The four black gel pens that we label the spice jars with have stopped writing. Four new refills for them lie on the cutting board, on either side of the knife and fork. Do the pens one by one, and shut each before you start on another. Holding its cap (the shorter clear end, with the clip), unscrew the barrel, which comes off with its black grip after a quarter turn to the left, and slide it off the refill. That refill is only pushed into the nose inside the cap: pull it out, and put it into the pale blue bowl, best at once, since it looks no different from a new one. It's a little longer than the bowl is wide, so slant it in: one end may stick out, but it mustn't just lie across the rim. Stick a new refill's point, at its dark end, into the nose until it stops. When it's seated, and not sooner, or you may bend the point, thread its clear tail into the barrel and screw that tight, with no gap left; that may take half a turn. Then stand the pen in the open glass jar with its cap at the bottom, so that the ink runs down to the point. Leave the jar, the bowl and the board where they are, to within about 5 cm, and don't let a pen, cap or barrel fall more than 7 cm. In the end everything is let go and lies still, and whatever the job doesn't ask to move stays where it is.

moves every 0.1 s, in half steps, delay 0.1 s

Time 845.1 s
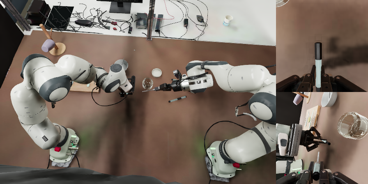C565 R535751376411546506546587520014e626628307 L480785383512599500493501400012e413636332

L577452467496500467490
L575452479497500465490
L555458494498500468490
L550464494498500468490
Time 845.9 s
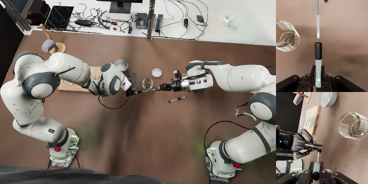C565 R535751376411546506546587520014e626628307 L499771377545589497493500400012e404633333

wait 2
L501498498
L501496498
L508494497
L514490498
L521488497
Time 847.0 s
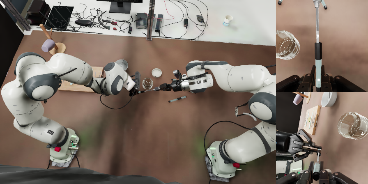C565 R535751376411546506546587520014e626628307 L505768376546589497493500400012e406633332

L550476498
L529488501
L523490503
L521490502
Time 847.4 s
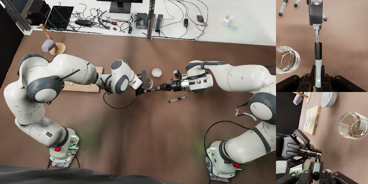C565 R535751376411546506546587520014e626628307 L515762376546589497493500400012e409634330

L521490499
R500500500486508502490 L514494498
R500500500472514502490 L511496501
R500500500459520502490 L517494502
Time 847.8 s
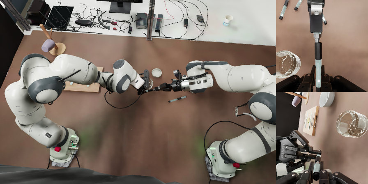C565 R535751376411545506546588511014e626628307 L519761376545589497494500400012e410634330

R499500502453522504490 L520492501
R496500498465516503490 L521490499
R495498497461518503490 L520490496
R493500496447524503490 L520488496
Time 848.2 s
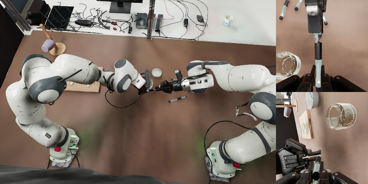C565 R536751376411545507543587478014e627628307 L520761376544590497494500400012e411634330

R492498498449524504490 L520488496
R489500499458520504490 L520488496
R493500501460520505490 L512494499
R493500501458520504490 L510496498
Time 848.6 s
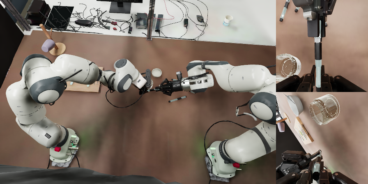C565 R536751376411546506534574442014e627628307 L521760376545589497494500400012e411634330

R493500501448526505490 L510496498
R493498501437530505490 L508496497
R493498501424538505490 L505498498
R493498501414542506490 L502500496
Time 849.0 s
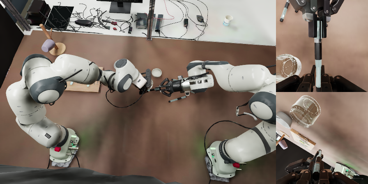C565 R536751376411545506515542410014e627628308 L521759376545589497494500400012e411634330

R492498503424538505490
R492498503437532506490 L499500497
R494496504455522505490 L499502497
R494496504471514504490 L497502496
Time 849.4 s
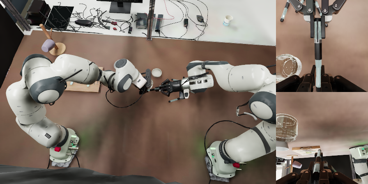C565 R535752376411546506489491401014e627628308 L521760376545589498494500400012e411634330

R496496504486508502490
R496498504
R496498504
R496498504
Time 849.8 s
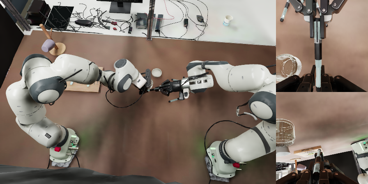C565 R535751376411545506484482403014e627628308 L521760376545589497494500400012e411634330

R496498504
R497496505
R497496505
R498496504
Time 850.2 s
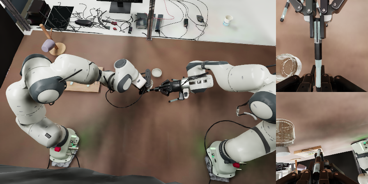C565 R535752376411545506484482403014e627628308 L521760376545589498494501400012e411634330

R498498504 L502500496
R498498504 L502500496
R498498504 L502500496
R498498504 L502500496
R498498504 L502500496
R498498504500500500519 L502500496
R498498504500500500519 L502500496
R498498504500500500519 L502500496
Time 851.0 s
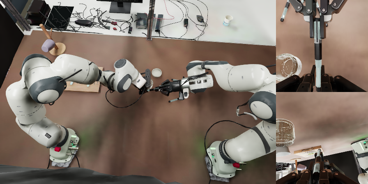C565 R534751376411545506484481403018e627628308 L521760376545589498494501400012e411634330

R503502499500498500510
R523496494 L486506511498502504490
R542484492 L474510516499504506490
R562470493 L479502523503516517490
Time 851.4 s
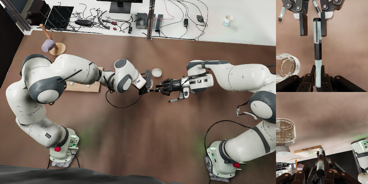C565 R537750377411545506484481403033e628628307 L520760376544590496492500400012e411634330

R564468492 L495492524504526524490
R561492504500500496500 L506484528504528529490
R560512519502500492500 L506490532506528528490
R555528528503500490500 L503498530509526527490
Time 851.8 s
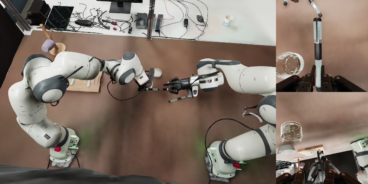C565 R548746377411546507483482403033e632625301 L518759379530595492476499403012e412635331

R552530530503500490500 L505492527510526525490
R549532531504500488500 L503488530512526526490
R549530531502498487500 L502490532513528527490
R551528532501498489500 L505492531514528525490
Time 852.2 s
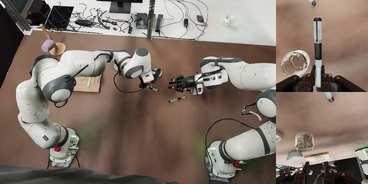C565 R559752384415552509481486403033e633626305 L518758384511599494457500410012e418640333

R553530533501500489500 L505492531515528523490
R554532531503500490500 L502490532517528524490
R550530529504498488500 L502488532518526522490
R551530532503500490500 L503488530519526521490
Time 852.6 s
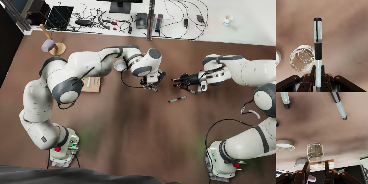C565 R571759392420559510480489403033e635628311 L519756390492599506436499423012e425645334

R551530532501500489500 L502490532520528519490
R551532532501500489500 L502490532521528520490
R551530532502498487500 L505488531522528518490
R551528532504498488500 L505488531523526516490
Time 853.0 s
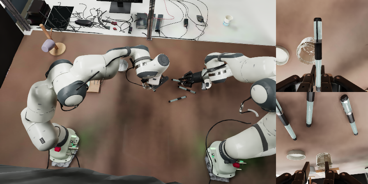C565 R582765399425565511479492403033e636631316 L520754395481596523421499439012e430648332

R551530532503500490500 L501486534524526514490
R551530532503500490500 L501488534526528515490
R552532530501498489500 L503490530527528513490
R551530532501500489500 L504488529526528511490
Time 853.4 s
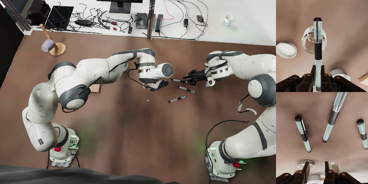C565 R593771406430570513478496402033e637634322 L521751401478588543410499456012e432648329

R551530532501500489500 L501486530527528509490
R539544524502498487500 L500486531528528507490
R527556518502498487500 L501488530529528505490
R510538507501500494500 L504488529527528504490
